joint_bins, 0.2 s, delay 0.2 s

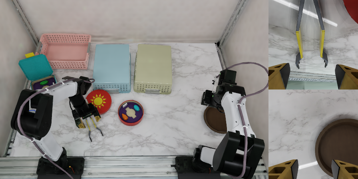R joints -15 71 52 -52 0 -1, 256 -378 127, 32 -9 -94, -27 -96 0, 45. L joints -15 98 56 -63 18 -39, 190 190 45, -34 -24 -91, 44 -90 8, 59. Camera -170 -2 969, 51 -2 -86, -1 -100 1

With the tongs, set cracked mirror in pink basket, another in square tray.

128 128 128 128 128 128 124 128 145 130 127 128 128 166
